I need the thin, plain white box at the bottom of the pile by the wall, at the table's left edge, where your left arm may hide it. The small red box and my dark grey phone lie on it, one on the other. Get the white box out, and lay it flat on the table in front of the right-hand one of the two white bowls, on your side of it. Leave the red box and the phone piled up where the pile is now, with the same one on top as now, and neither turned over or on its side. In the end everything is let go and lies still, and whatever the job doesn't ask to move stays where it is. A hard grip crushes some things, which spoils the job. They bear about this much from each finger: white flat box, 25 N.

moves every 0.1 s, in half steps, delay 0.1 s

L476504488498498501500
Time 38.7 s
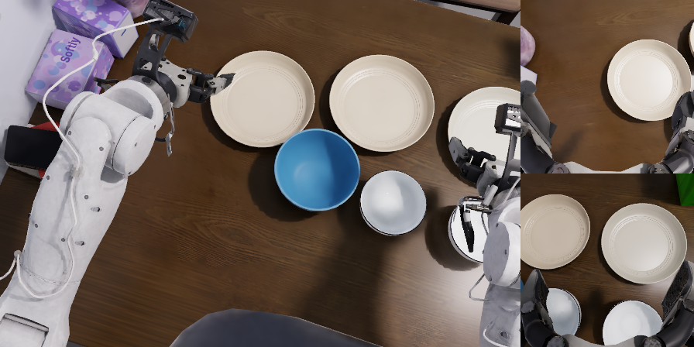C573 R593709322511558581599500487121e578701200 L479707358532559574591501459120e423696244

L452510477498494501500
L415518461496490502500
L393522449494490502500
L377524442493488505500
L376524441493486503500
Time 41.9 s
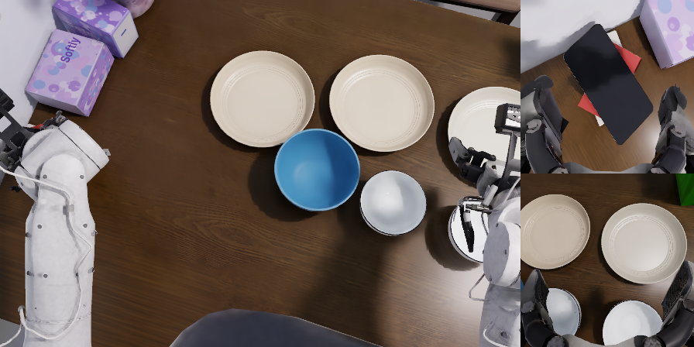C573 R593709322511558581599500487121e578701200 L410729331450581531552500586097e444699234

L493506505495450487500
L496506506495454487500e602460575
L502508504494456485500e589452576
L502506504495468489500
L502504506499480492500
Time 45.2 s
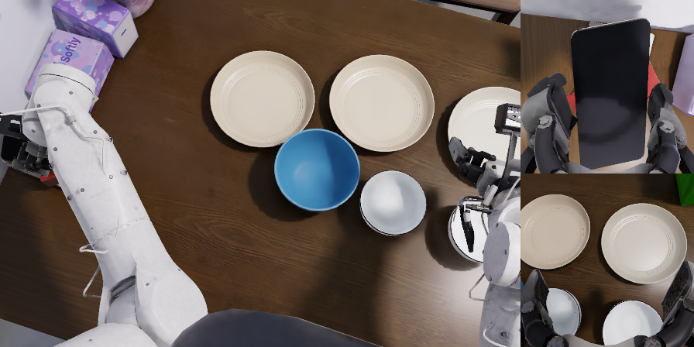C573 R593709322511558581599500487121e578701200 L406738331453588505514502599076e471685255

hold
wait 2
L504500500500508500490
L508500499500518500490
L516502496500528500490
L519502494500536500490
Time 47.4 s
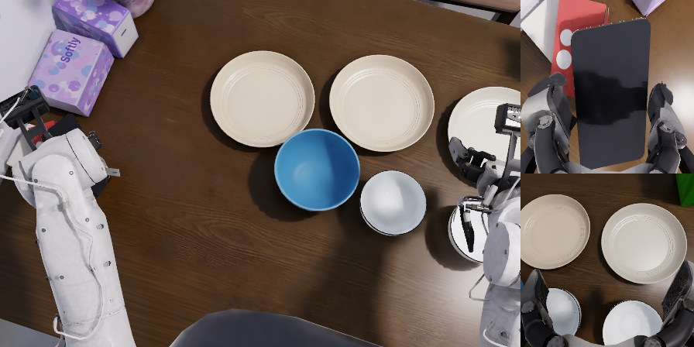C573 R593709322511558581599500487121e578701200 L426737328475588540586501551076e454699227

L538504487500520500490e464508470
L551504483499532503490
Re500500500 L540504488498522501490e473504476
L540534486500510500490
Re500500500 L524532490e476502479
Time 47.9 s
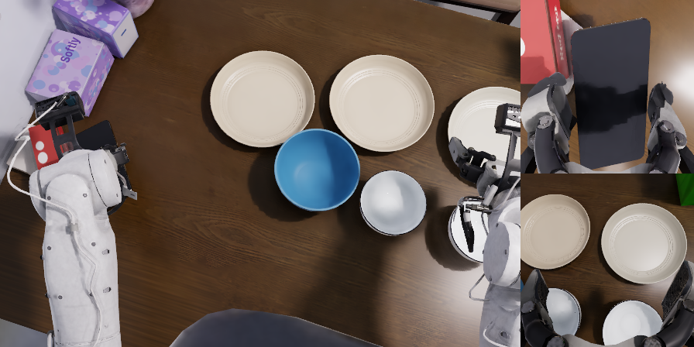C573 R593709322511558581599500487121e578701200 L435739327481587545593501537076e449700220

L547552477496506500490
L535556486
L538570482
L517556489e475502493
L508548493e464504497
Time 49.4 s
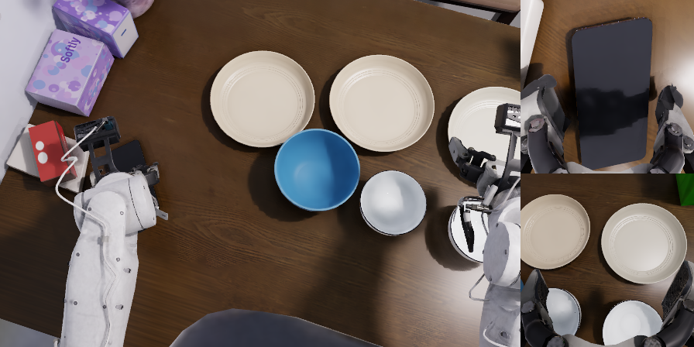C573 R593709322511558581599500487121e578701200 L444756323482588544594502534091e443701216

hold
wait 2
L500474500
L500446500
L480414510504500500493
L464398517506500500493
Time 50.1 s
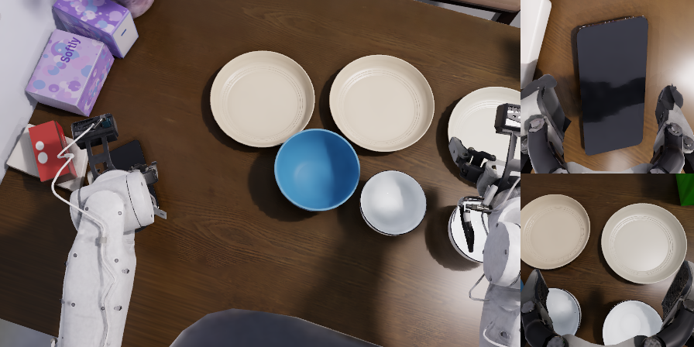C573 R593709322511558581599500487121e578701200 L444747322483589543594502534089e441701217

L419424529507498501487
L385458536510498503490
L369476534509496505494
L373480533509496505500
L405484526506496504500
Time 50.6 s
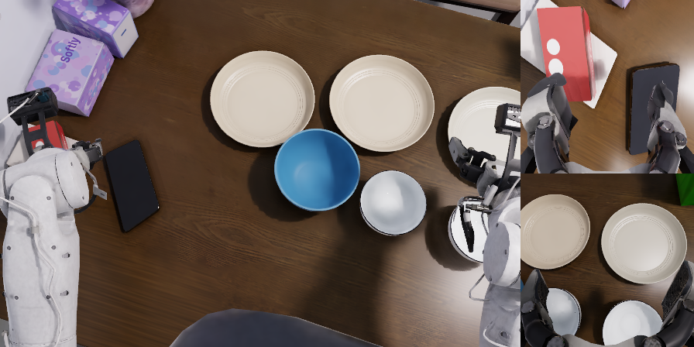C573 R593709322511558581599500487121e578701200 L418736330482586548594501534076e432701222

L430488518
L468494511
L485496506
L499498503
L499496503
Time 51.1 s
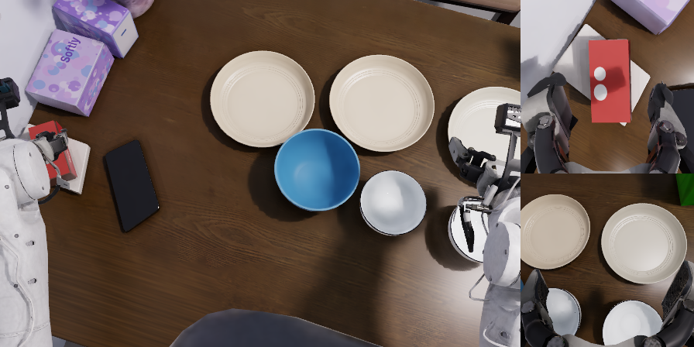C573 R593709322511558581599500487121e578701200 L410735332480585549593502536076e427701225

L499496503
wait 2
L497518510497500499500
L494538518492500497500
L496554510490500496500
L496558506492498497500
L500552500
L501540497
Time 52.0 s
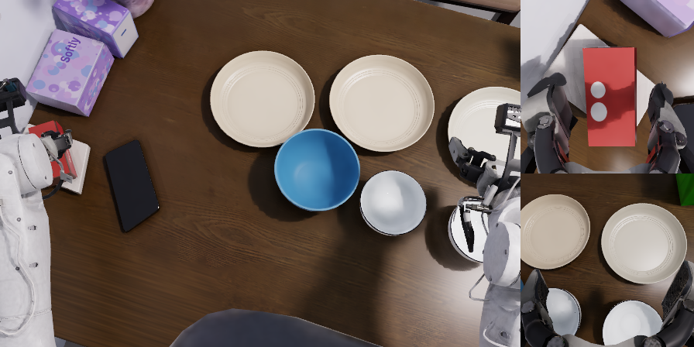C573 R593709322511558581599500487121e578701200 L408746335481588544593502536076e427700228

L503524497499500498494
L505512496497500499494
L503506497498500501488
L503504497500500500488
L504504498500500500488
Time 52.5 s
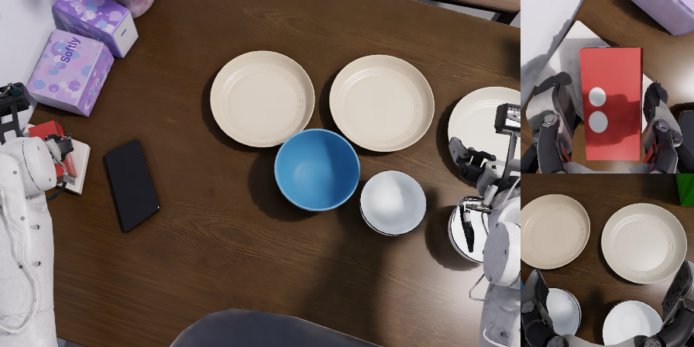C573 R593709322511558581599500487121e578701200 L408748335481588544593502536062e428700228

L504504498499500498488
L502496499500500500488
L502490499500500500488
L502478499500500500488e486498502
L500468500500500500488e482498503
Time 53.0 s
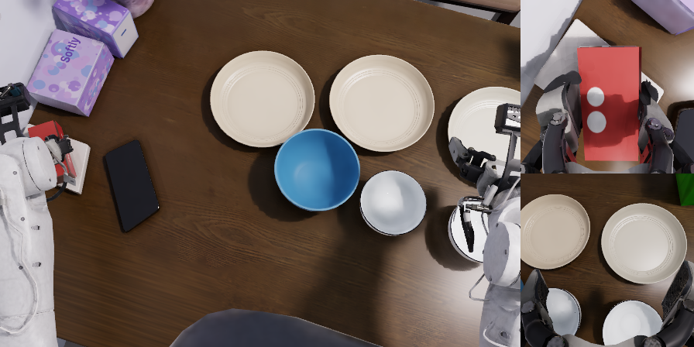C573 R593709322511558581599500487121e578701200 L409747334482588543593501536050e427700228

L496476502501502502488
L499490503501500502494
L500498500500500500494
L498498501500500500494
L498498501500500500504
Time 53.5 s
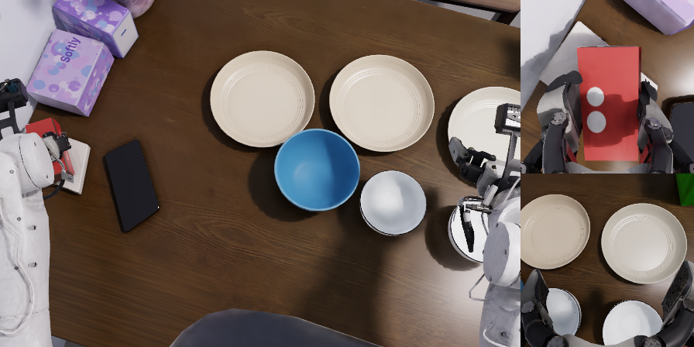C573 R593709322511558581599500487121e578701200 L409744334482588543593501536049e426700228

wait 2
L523498493
L548500485
L587504471499504498500
L608504464
L622504461499506498500
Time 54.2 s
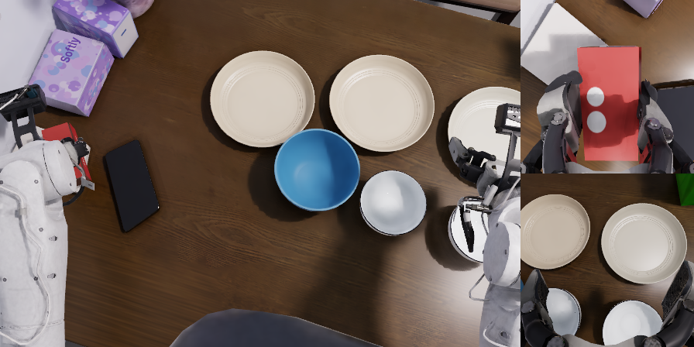C573 R593709322511558581599500487121e578701200 L422744330481588544593502536050e431701224

L622502461499506498500
L600510465
L580518474
L543530484
L519538492
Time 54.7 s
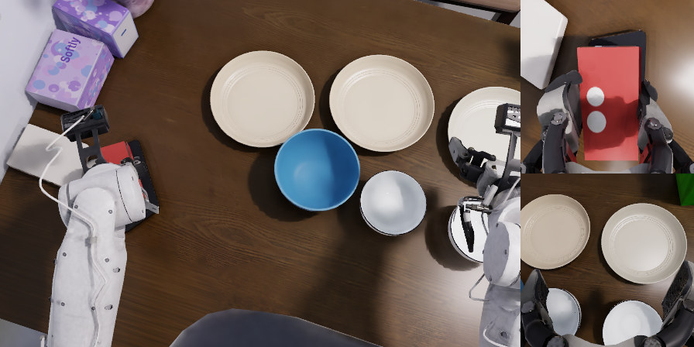C573 R593709322511558581599500487121e578701200 L444746323483588545594502533050e440701217

L504528494499502498523
L502514495499502498523
L501504497500500500515
hold
hold
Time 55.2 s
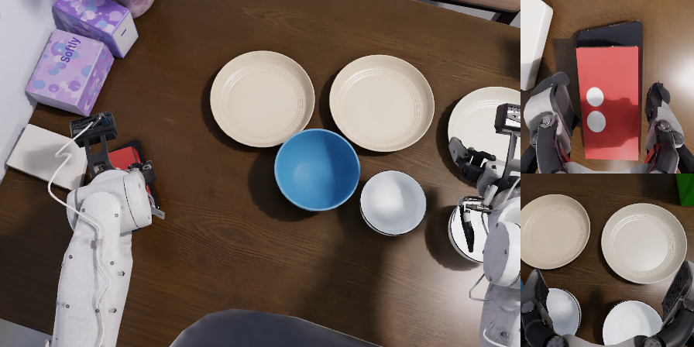C573 R593709322511558581599500487121e578701200 L444750323483588545595501533071e440701216

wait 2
L502478499
L500454500
L467446514503486501532
L433450525505472502532
L410470533506460504520
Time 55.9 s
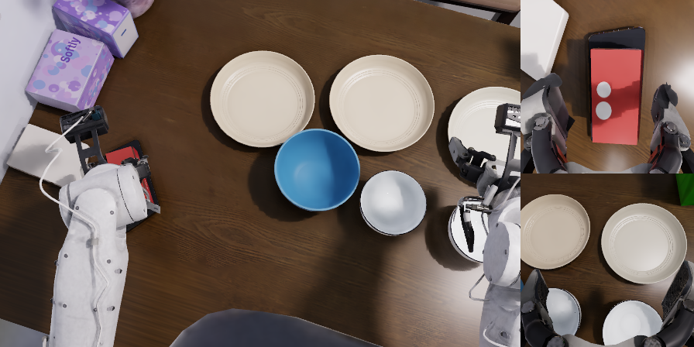C573 R593709322511558581599500487121e578701200 L438742324479588543591502542100e441701220

L400488535506454504500
L408500529505452502500
L417498525505452502500e535496548
L437500520503454503500e549492551
L450502516503454501500
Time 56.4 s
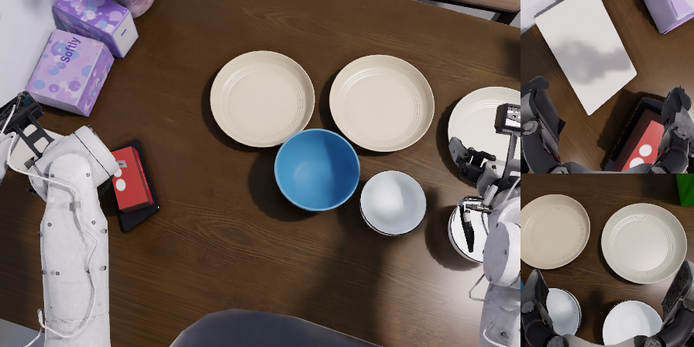C573 R593709322511558581599500487121e578701200 L416740330458585533565502576103e446700230

L459502515502458499500
L460502512502460499500e549480556
L471502510502472499500e555478544
L490504506501480497500
L493500503500490500500
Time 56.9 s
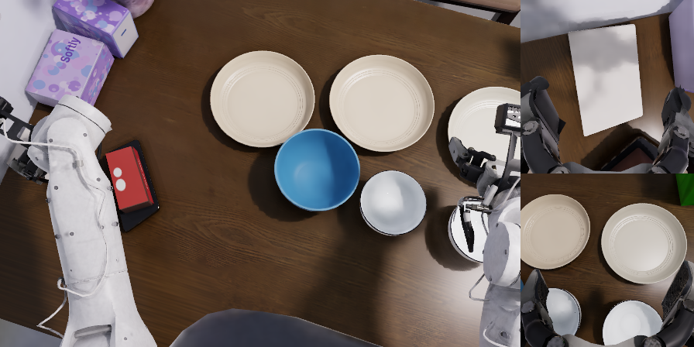C573 R593709322511558581599500487121e578701200 L407741333450584520539501592103e455697241

hold
hold
hold
L492520501499498498500
L486542503498496496500
L483554501498494496500e508494514
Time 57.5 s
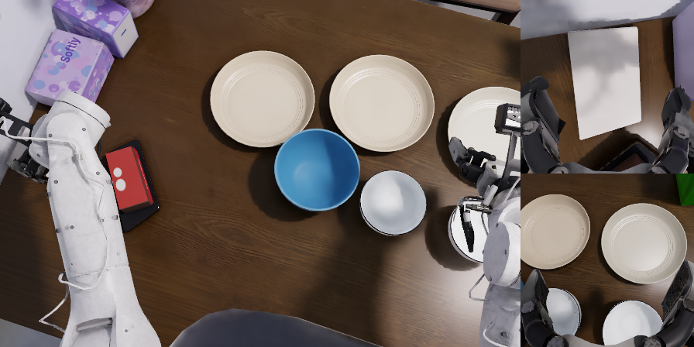C573 R593709322511558581599500487121e578701200 L406745333451585519537501593103e456696243

L487556501498496496500e515492515
L501552497
L501540497
L502520499498500501494
L499508498498498501494
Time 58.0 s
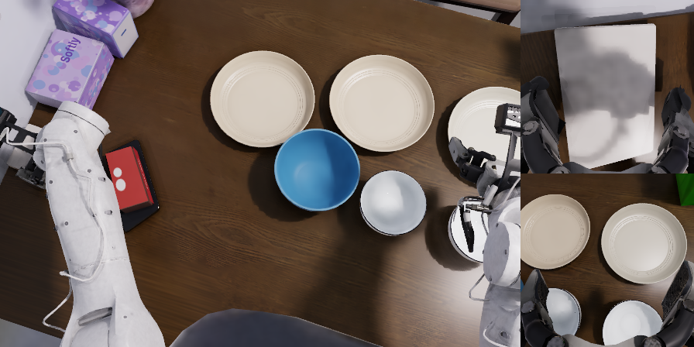C573 R593709322511558581599500487121e578701200 L405756333452586517535501594101e457695245

L498500501500498500487e513494505
L498498501500500500487e512494504
L503500501502500499487
L501500502502500499487
L499492498500500500487
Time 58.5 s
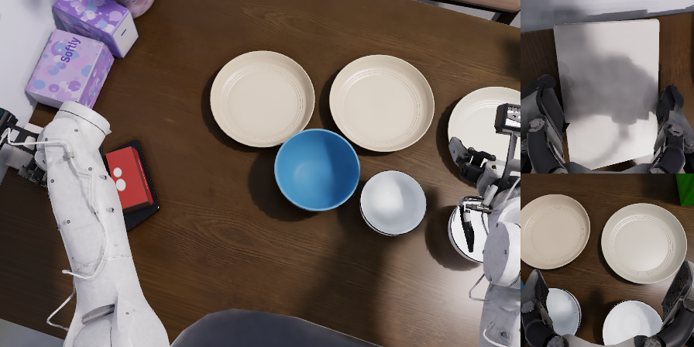C573 R593709322511558581599500487121e578701200 L404756334451586517535501594092e458695245

L499486498500500500494
L501472502500500500494
L503462501500500500494
L502474506502502499504
L502490506
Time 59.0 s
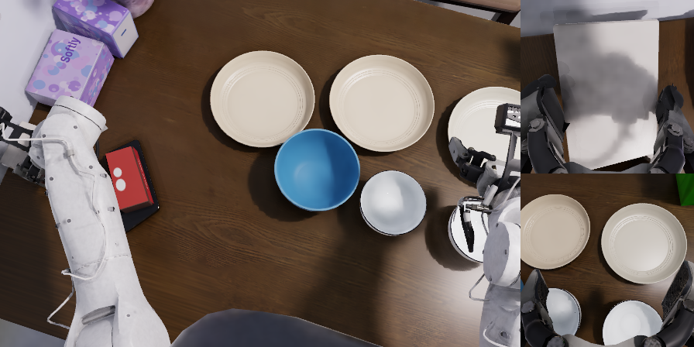C573 R593709322511558581599500487121e578701200 L404750333451586517535502594092e458695245

hold
hold
hold
hold
hold
hold
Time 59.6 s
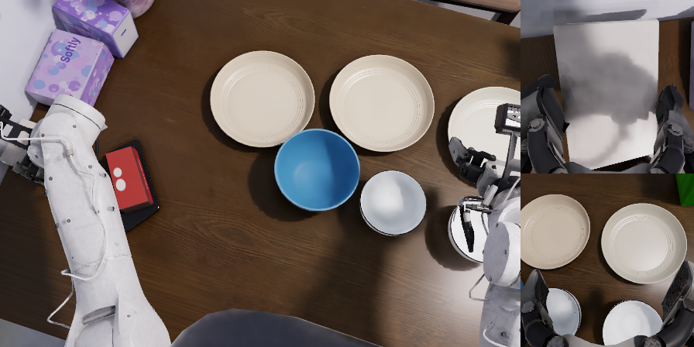C573 R593709322511558581599500487121e578701200 L404749333452586518536501593092e458695243

hold
L504490498501508502500
L510480498501518502500
L519468494500532500500
L523458493500542500500
L523460488500546500500
L527466487500548500500e456522445
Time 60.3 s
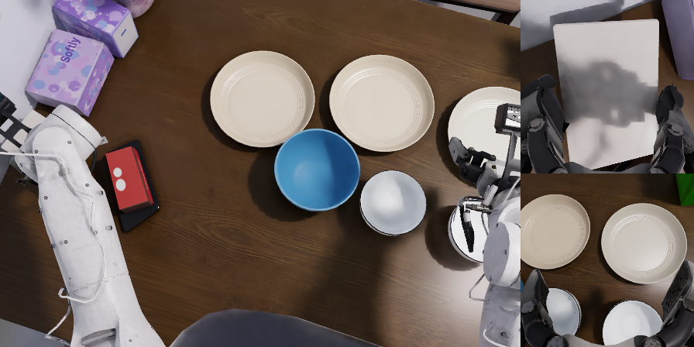C573 R593709322511558581599500487121e578701200 L410741333460586531563501578092e456697236

L528480484501548502500e445522440
L524490484500550504500
L529498482499552503500
L527496482499552503500
L527498480499550503500
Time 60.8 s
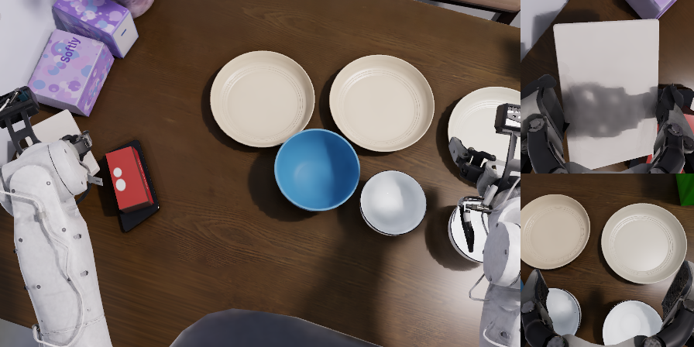C573 R593709322511558581599500487121e578701200 L419738329479586547591500541092e446701224

L527498482501550502500e438504460
L546500475501550502500e443500456
L560500467500550504500
L594502455499542503500
L614502447499532503500
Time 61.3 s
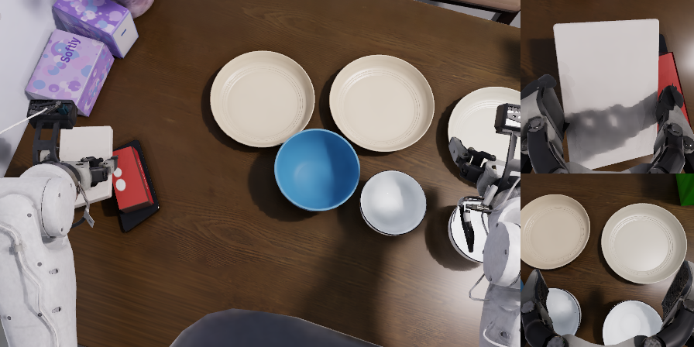C573 R593709322511558581599500487121e578701200 L433738322499585552600502498092e438700213

L634504443499526498500
L634504443499522498500e503488449
L634506441499518498500e497488456
L631510440500518500500
L633516439499512498500
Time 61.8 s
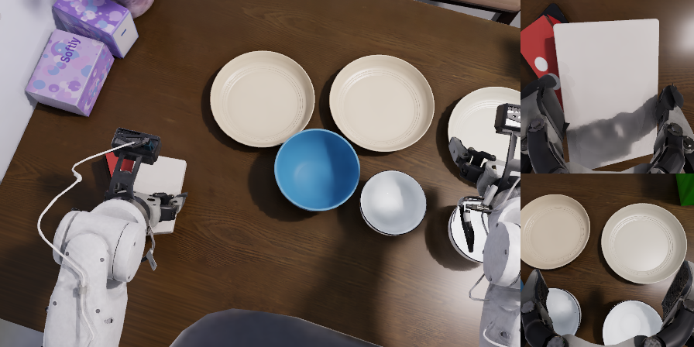C573 R593709322511558581599500487121e578701200 L466739308508585552598503480092e440698202

L634520441497506497500
Re500500500 L582516462e485500500
Re500500500 L531508485e453510517
L545516479502500504500
Re500500500 L551514477e497502503
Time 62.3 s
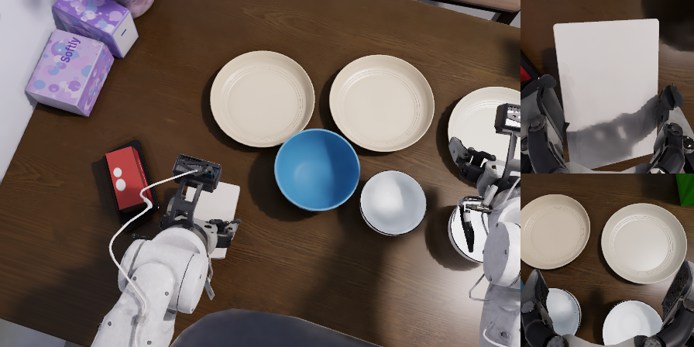C573 R593709322511558581599500487121e578701200 L487742299509585551598502479092e440697200

Re500500500 L534508482e479504513
Re500500500 Le467508520
L549514478
Re500500500 L549514478e507502506
Re500500500 L532508483e489504515
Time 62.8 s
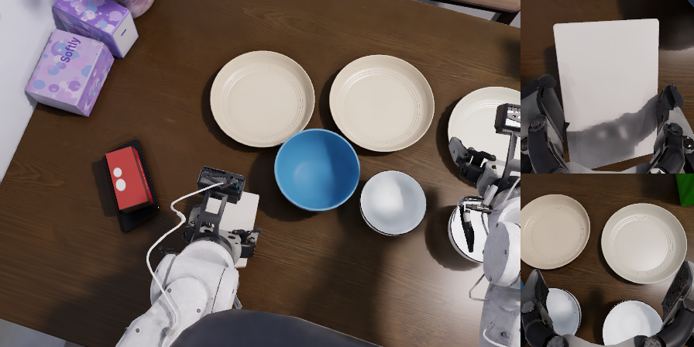C573 R593709322511558581599500487121e578701200 L495744295510586550598501479092e438698202

Re500500500 Le472506522
L547514478501498502500
Re500500500 L547514478e513502510
Re500500500 L531506481e492504518
Re500500500 Le474506526
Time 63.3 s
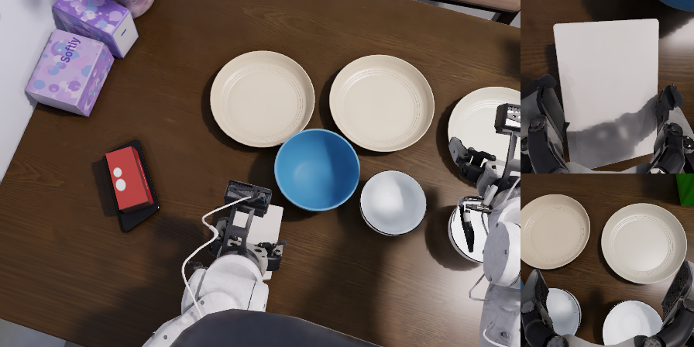C573 R593709322511558581599500487121e578701200 L501746293509586551598501480092e439699205

Re500500500 Le476506527
L548512480500498500500
Re500500500 L548514480e522502511
Re500500500 L530508483e496504521
L518518491
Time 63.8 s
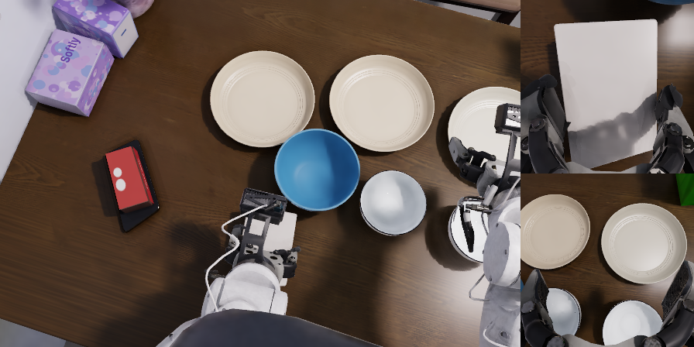C573 R593709322511558581599500487121e578701200 L507747291509585551598501482091e439700209

Re500500500 L518518491500500500504e503502512
Re500500500 L510510492e492504518
L520516492
L518534491
L509544490
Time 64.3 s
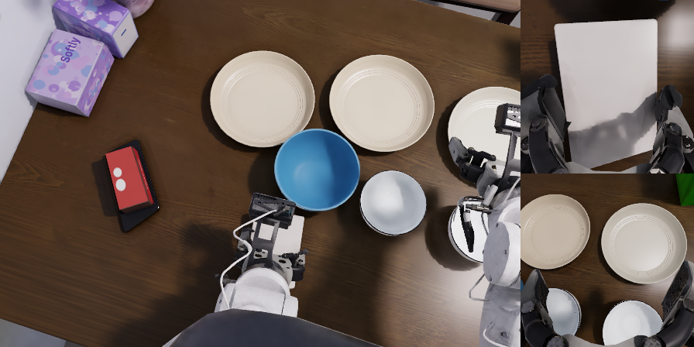C573 R593709322511558581599500487121e578701200 L513752288510585551598500481090e439700212

Re500500500 L497530497499498503514e496502506
L494514496499498503514
L497508497498500501509
L497504497
L496504500e501500497
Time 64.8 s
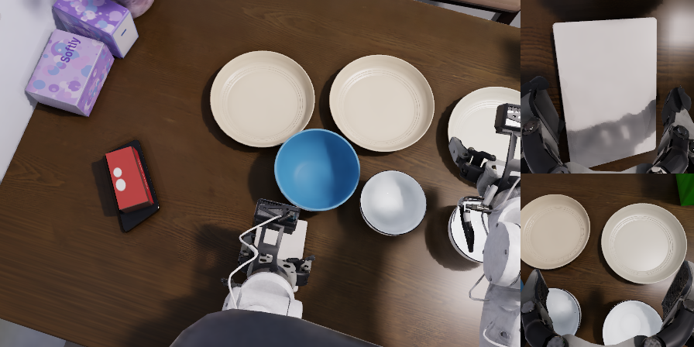C573 R593709322511558581599500487121e578701200 L513755288509586551598500481103e440700212

L496504500e501500497
L497504497
L497504497
L497502499
hold
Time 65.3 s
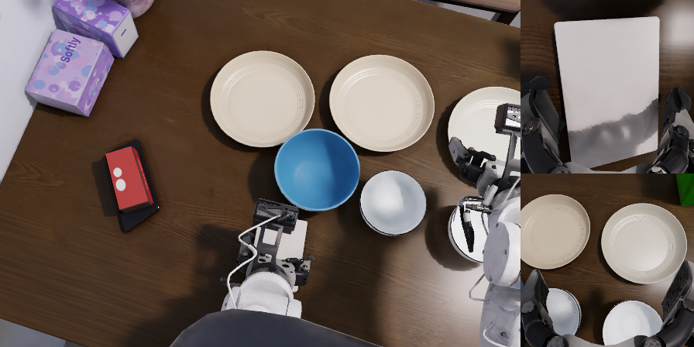C573 R593709322511558581599500487121e578701200 L512755288509586551598501482103e439700211

hold
R478508489496500500500 L496474502
R478508489e493504494 L496474502e496500506
R463512485496496502500 L498456505e496502506
R434522466490496502500 L449452528502496499500
R400536452486494502500 L408446555504492498500
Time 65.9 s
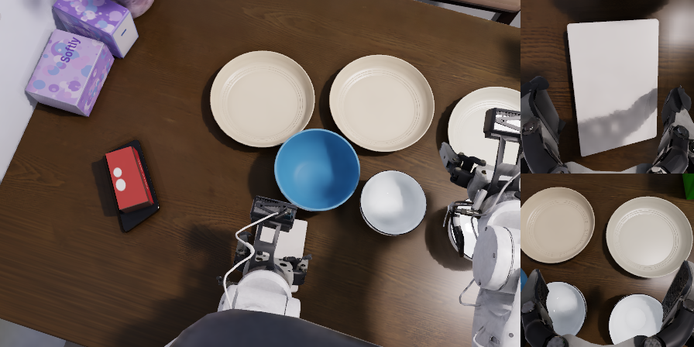C573 R586712318510562578599499487121e575702198 L509748290509586551598500482103e436700212

R384538448483494501500 L376454566503490501500e450496495
R382540445481494501500 L378456565504490500500e454494493
R378538446484492502500 L372462563503484501494
R382540445484492502500 L371464564503480501494
R380542445486494502500 L371472564504470500487
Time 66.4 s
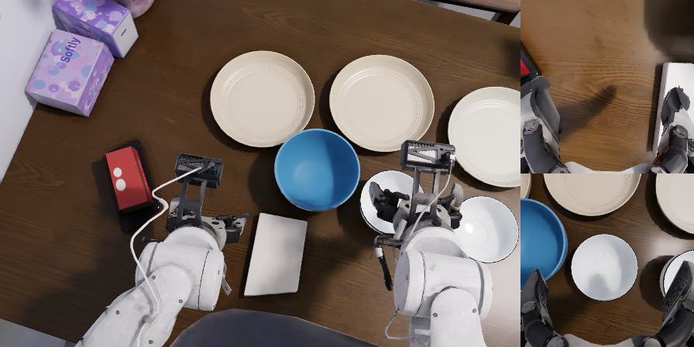C573 R558722304507573568600498492121e566705192 L478738306503585552600501493098e426700213

R381542447488494503500 L371484559503462501487
R379548448488494503500 L377492553500456500487
R385552452490496502500 L383492552500454500488
R389556457488498503500 L413494540500466500492
R397556460486498502500 L440496529502476499500e529506508
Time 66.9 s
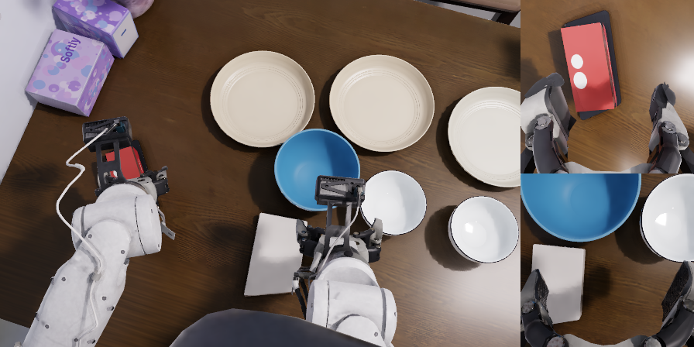C573 R530733293505579561600498494121e556706188 L448735319484585551596502528077e424699216

R421542470484498502500 L471498514500488500500e533506497
R445532477482498503500 L493500505
R475514491490500502500e467498505
R492502501e480498498
hold
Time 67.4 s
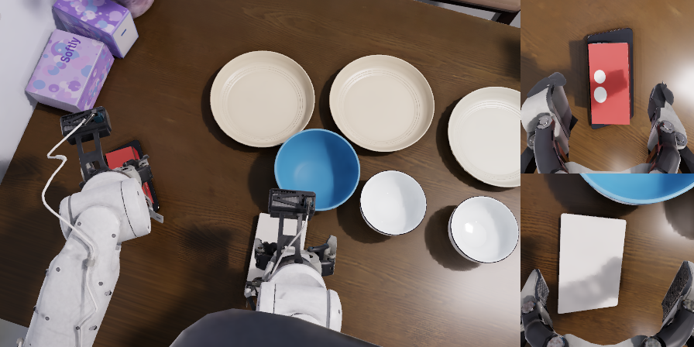C573 R518739288503585553600499495121e547706188 L445735321481585550594502533077e427700217

hold
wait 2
R483520505498506501494 L497520508497500497495
R463538511496512500494 L495540513492500497495
R466558506487512501487 L492554512490498497500
R479566502480512504490e459490527 L496558506493500499500
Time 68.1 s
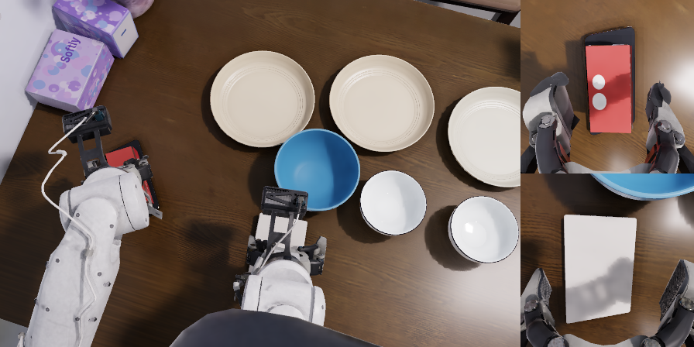C573 R513747289506587549599499488112e542705190 L444742322483587546594501533072e428700219

R496558502484508502494e474494521 L498550501
R499542503490502502500 L499540498
R502522504496500500494 L499522498497498499494
R502506504500500500494 L499508498497498499494
R500498504500500500487 L500500500500500500487
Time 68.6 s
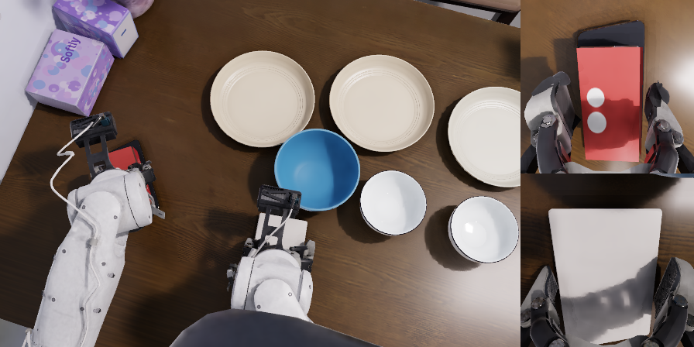C573 R512756290507591541599499485100e538704194 L444750323483588544594501533065e429701219

R501498502500500500487 L502500499500500500487
R501498502500500500487 L502500499500500500487
R503500501500500500487 L500500500500500500487
R503494501500500500487 L500494500500500500487
R502488499500500500487 L500488500500500500487
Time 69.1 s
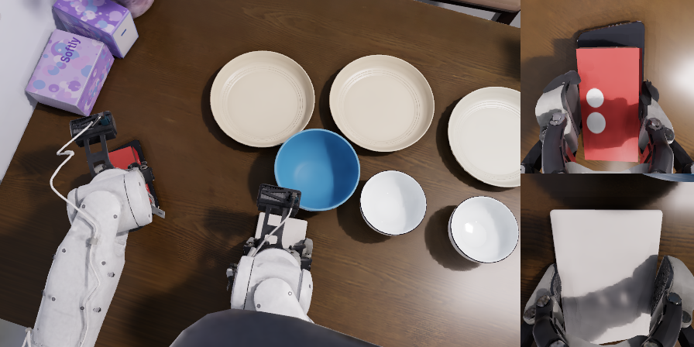C573 R512756289506591540599500485093e538704194 L444750322483588544594501533051e429701219

R501474502502500499494 L500476500502500499487
R499466503502500499494 L499468503503500501487
R499478503500500500494 L497478503501500502494
R499490503501500502504 L499492503500500500494
R498496501 L499496503500500500494e507500497
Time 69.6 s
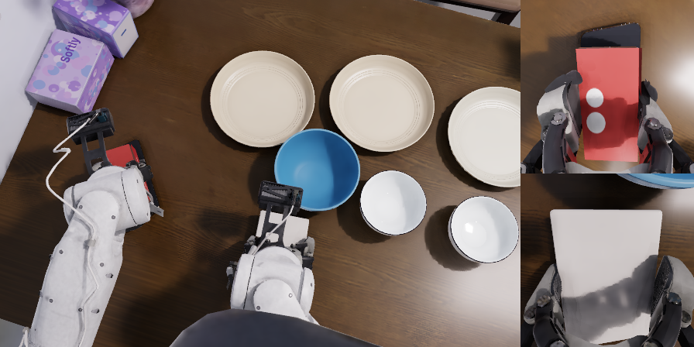C573 R513751290507591540599499485093e538704194 L444746322483588544594501534050e429701220

L498496501500500500504
hold
hold
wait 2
R525500492506500498500 L477500507
R552500485510502498500 L458500513
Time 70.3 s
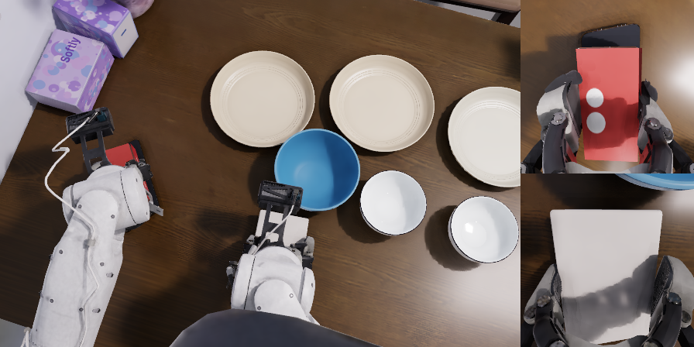C573 R514750290507590543599500485093e540704192 L443745323484589544594501533050e428701220

R589502470506504498500 L426500524
R615500459502506499500 L408500529
R630500458499508498500e548502437 L394498533502496504500
R631500455499506498500e544496439 L397498534
R629500456498508501500 L404502531501496502500
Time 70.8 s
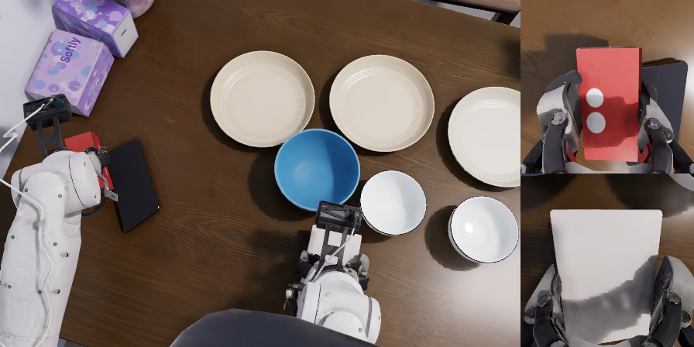C573 R541751280508589545598500482093e552705179 L422745330483588544594501534050e421699223

R633500456497508499500 L408504529
R631498457496508500500 L439520519
R633498456496508500500 L465534510
R633498456495506498500 L489540500
R633498456495506498500 L496538500e496498500
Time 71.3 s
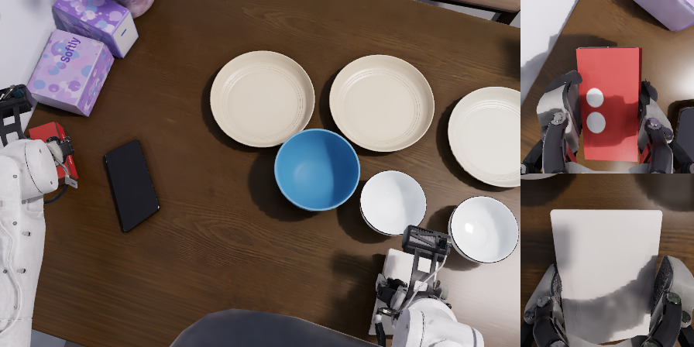C573 R573750270509591541597500477093e564703169 L408750334482588544594502535050e417698227

R608504464497506499500 L502524499499498498523e496498500
R587512471499506498500 L499512498498500501523
R544530482e527488482 L499504498500500500515
R518540491e520492492
R500528496497500499514
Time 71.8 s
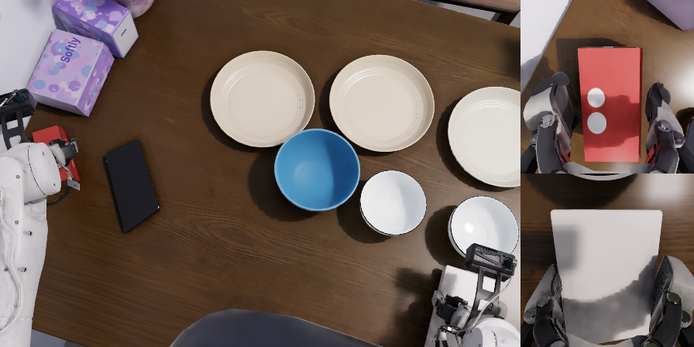C573 R591754264511591540596500474093e572700164 L409753334482588544593501536072e417698227

R498512496498500501513
R500502500500500500508
R502502499
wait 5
R500476500 L502476499
R500452500 L502454499
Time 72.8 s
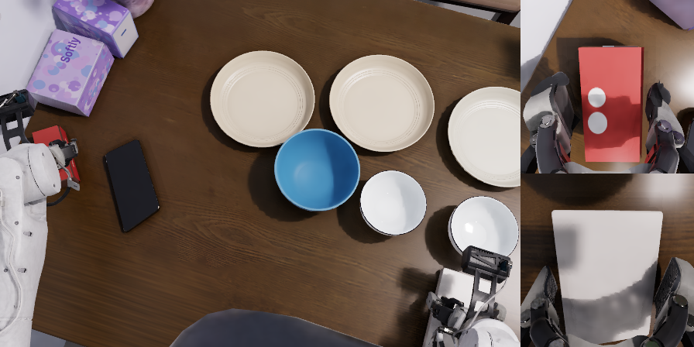C573 R591755264511591539596499474105e572699162 L409752333483588543593501536072e417698226

R502434504512500497500 L533444491503500503520
R500430506521500493500 L565448480503500503520
R498442501525500492500e500476448 L606472467504502500512
R497450499527498491500e494474444 L615486464507502501500
R498466494521498493500 L620496460e530506468
